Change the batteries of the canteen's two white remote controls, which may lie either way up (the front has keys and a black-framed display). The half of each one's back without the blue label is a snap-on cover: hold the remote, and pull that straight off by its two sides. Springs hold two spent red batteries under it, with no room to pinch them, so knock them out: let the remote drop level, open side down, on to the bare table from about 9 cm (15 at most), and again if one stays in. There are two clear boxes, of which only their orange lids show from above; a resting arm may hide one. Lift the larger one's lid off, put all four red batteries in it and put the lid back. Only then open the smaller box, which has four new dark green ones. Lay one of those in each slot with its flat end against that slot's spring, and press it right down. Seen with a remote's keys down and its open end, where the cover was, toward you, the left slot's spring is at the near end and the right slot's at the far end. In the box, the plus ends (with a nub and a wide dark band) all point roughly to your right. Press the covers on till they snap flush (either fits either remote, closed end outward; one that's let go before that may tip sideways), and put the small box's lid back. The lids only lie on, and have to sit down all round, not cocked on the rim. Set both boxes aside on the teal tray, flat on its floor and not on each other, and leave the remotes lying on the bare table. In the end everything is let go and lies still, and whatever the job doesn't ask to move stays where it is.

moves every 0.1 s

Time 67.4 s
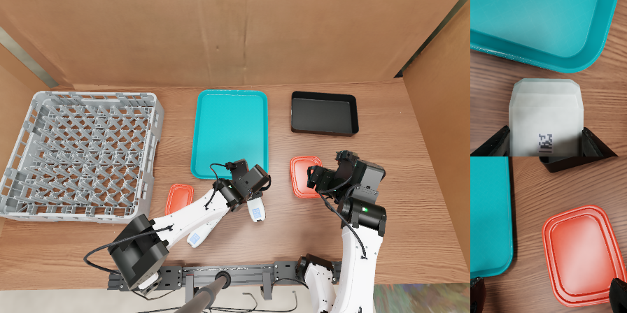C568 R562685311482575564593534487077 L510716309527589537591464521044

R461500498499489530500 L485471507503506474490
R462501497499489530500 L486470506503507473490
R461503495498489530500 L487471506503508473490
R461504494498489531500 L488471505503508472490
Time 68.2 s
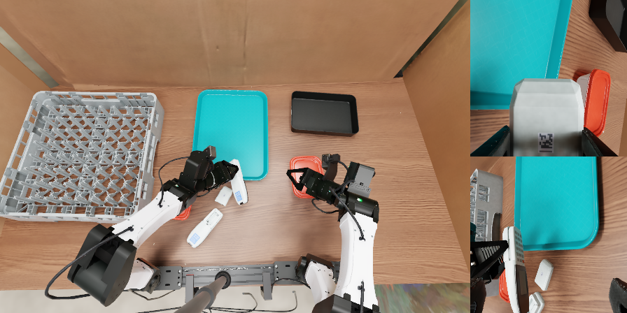C568 R543689310436555554564576499077 L496707322567560544560421514044

R461500491496488531500 L490468500504510471490
R461499491496488531500 L490468500503510471490
R461498490495488532500 L490471499501510471490
R462498488493488532500 L489478499499510472490
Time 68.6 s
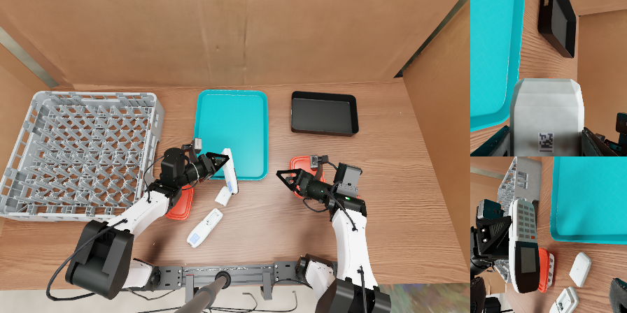C568 R534691310421538547546589505077 L490699327581536547539408503044

R463499486491488533500 L490485497496510473490
R464500484488488533500 L491487496495510474490
R463502481482488530500 L499488495494510477490
R464507479474489527500 L505492493492510481490
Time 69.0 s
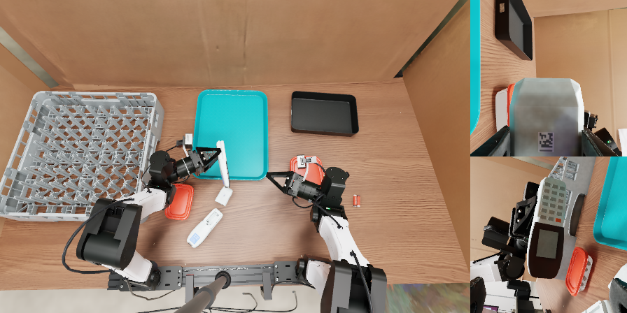C568 R524689310409511540522595523077 L486693332589509545513401494044

R472510483471491521500 L508495492491509486490
R478512488470495515500 L506497492492507492490
R482509493477497510500 L504495493494505496490
R484505496486499506500 L503492495498504497490
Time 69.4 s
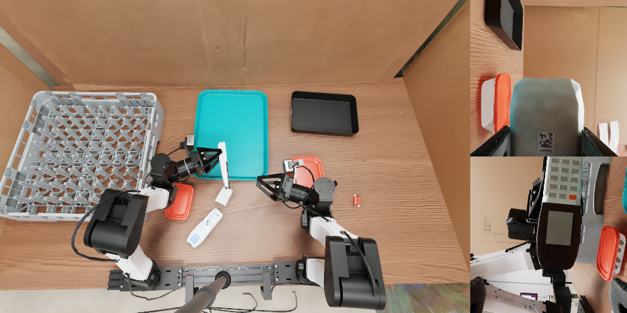C568 R514690305405502530504600507077 L487694331591502540502400502044

R487506499489500504500 L503492496500503498490
R489506500492501502500 L503492496500503498490
R490505500494501502500 L503492496
R490504500496501501500 L503492497
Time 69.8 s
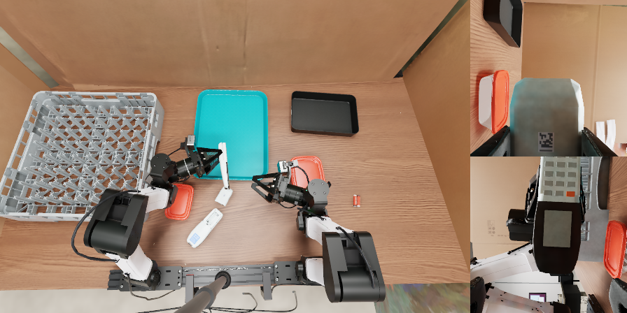C568 R511690305404501529501600501077 L487694330592502539501400503044

R490505500496501501500 L502493498
R493504500497500501500 L502494499
R496504500 L501494500
R498504500497501501500 L501495500
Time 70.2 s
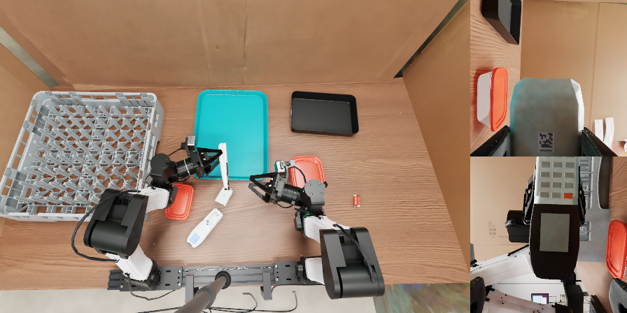C568 R509691305404500530500600500077 L487693330593502538500400504044

R498503499 L500495501
R498504499 L500495501
R498504499 L500495501
R498503499 L500495501
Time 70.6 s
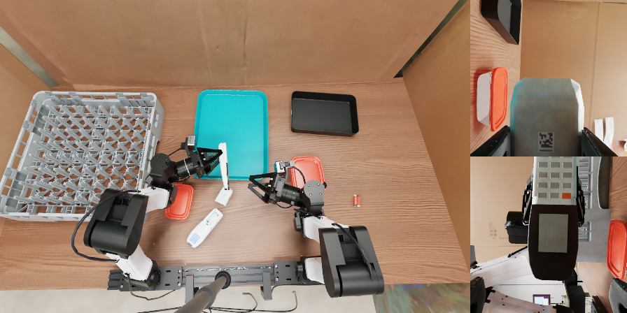C568 R509691305405500530500600499077 L487693330593502538500400503044

R499502499 L500495501
L500496501
L500497500
hold
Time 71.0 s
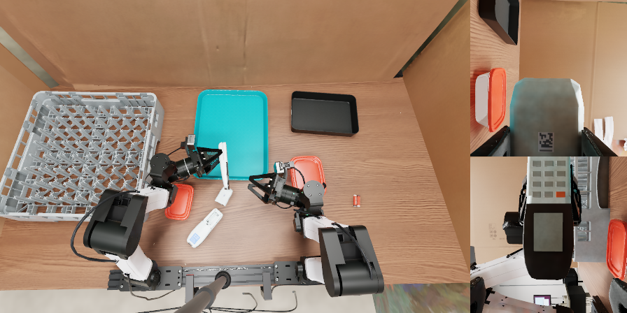C568 R509692305405501530500600498077 L487692330593501538500400502044

hold
hold
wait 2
R488500507500498499500
R477500515500497498500
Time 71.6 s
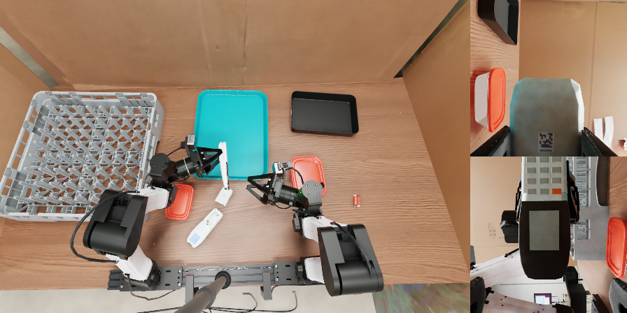C568 R506693305404502528500600495077 L487692330593501538500400502044

R480498516501498498500
R481492519505500499500
R480493518506500499500
R478494518505500499500
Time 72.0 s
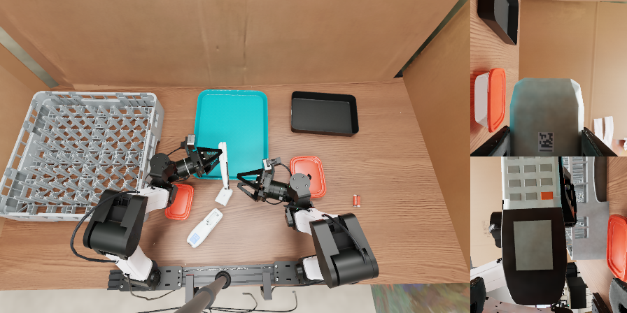C568 R499694307403503525502600494077 L487692330593501538500400502044

R486492515505501499500
R489492513504502499500
R489492511504501499500
R487491510505501500500
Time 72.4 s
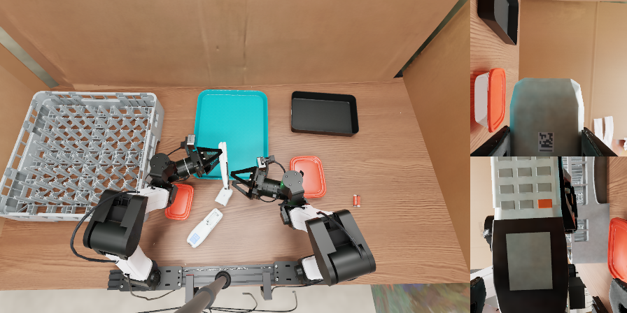C568 R495694309403505525503600493077 L487692330593501538500400502044

R489492510505501500500
R490493510505501500500
R490491510505501500500
R490490509505501500500
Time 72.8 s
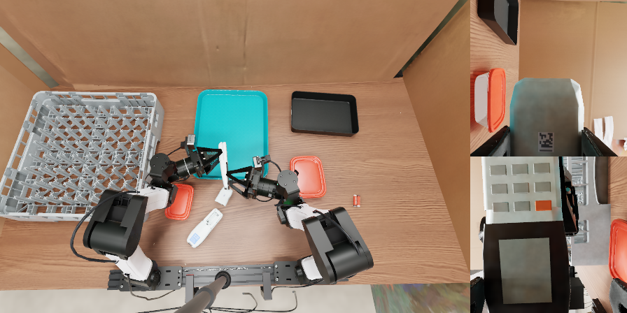C568 R491694309403505525504600494077 L487692330593501538500400502044

R491491509505501500500
R494492509504501500500
R496492509504501500500
R497492508504501501500
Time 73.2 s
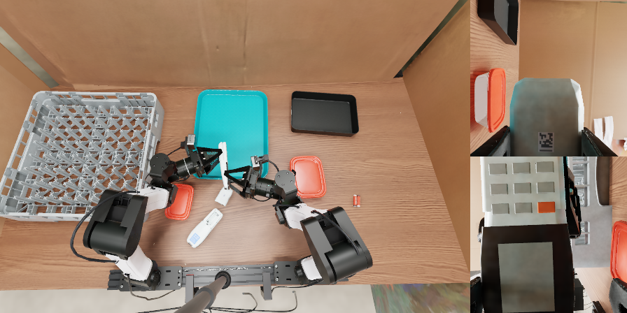C568 R490694309403505525504600494077 L487692330593501538500400502044

R498492508504500501500
R498492507504500501500
R498492507504500500500
R499493506503500500500
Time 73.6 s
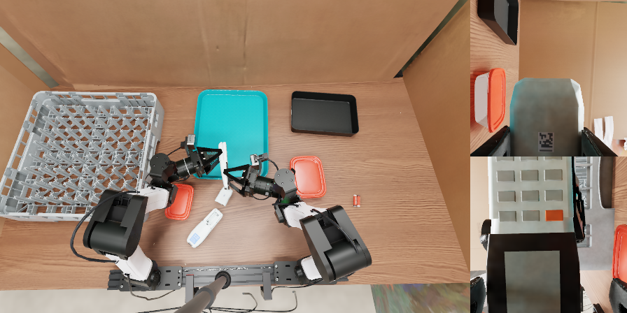C568 R490693311403504525503600496077 L487692330593501538500400502044

R500496503
R500497502
R500498501
hold
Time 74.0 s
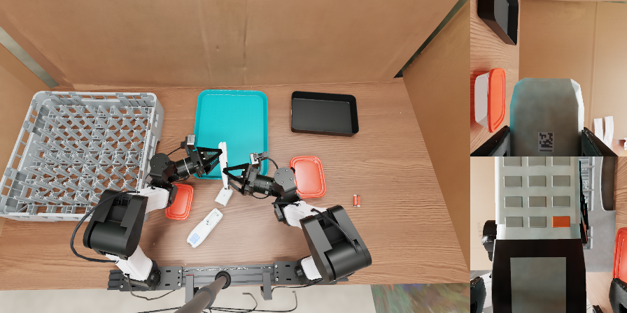C568 R489692311403504525504600497077 L487692330593501538500400502044

hold
hold
hold
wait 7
R500499499501500500460 L494500500
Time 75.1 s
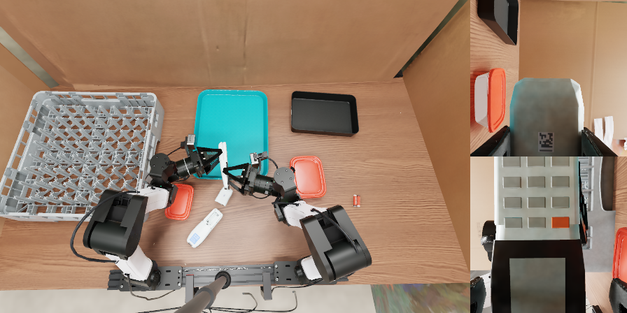C568 R489693311403504525504600497077 L487692330593501538500400502044

R500499500501500500460 L487500500
R501500500500500500460 L483500500
R501503500499501500460 L478500500
R501502500499501500460 L477500501
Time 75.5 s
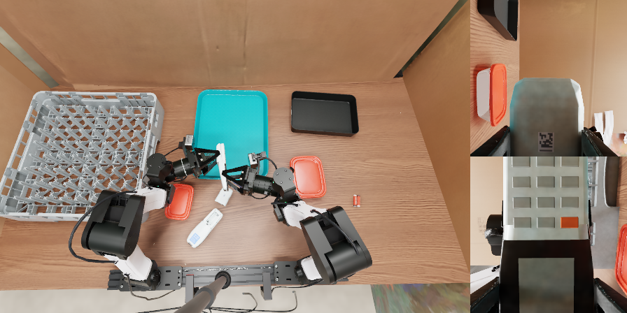C568 R488692310403504523503600499053 L485692328594501535500400501044

R503503502499502500460 L476500503
R504503504499503500490 L477500505499496500490
R501503501 L484502501
R500503498 L490504497
